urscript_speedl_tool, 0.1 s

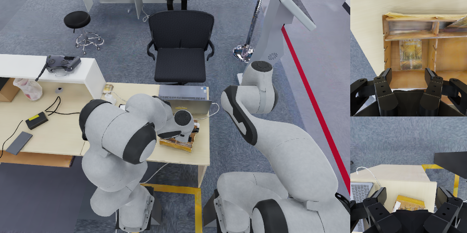R 287 791 512, 1 100 4, -4 4 -100, 85. L 53 998 551, 11 93 34, -96 1 28, 57. Camera 1130, -2 84 54, 100 2 0

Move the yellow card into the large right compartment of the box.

speedl(in_tool([0.000, 0.000, 0.000, 0.00, 0.00, 0.00]), a=5) # right
rq_move(0) # right
speedl(in_tool([-0.029, -0.039, -0.007, 0.00, 0.00, 0.00]), a=5) # left
rq_move(85) # left
